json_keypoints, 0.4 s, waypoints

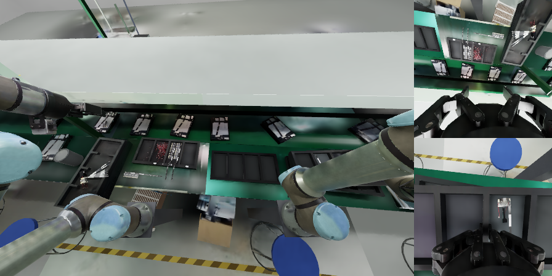R 250 -730 142, 0 1 -100, 1 100 1, 15. L 374 474 543, 46 1 -89, -2 100 0, 87. Camera 43 9 916, 49 4 -87, -1 -100 -5
{"right": {"points": [249.9, -730.6, 262.1, 249.4, -747.5, 142.0, 249.7, -712.3, 142.2]}, "left": {"points": [318.9, 472.5, 649.6, 373.0, 527.2, 543.1, 375.3, 420.3, 543.0]}}

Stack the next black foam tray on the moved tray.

{"right": {"points": [259.7, -632.0, 271.5, 259.2, -641.2, 151.4, 259.5, -621.2, 151.6]}, "left": {"points": [318.9, 472.5, 649.6, 373.0, 527.6, 543.1, 375.3, 420.0, 543.0]}}
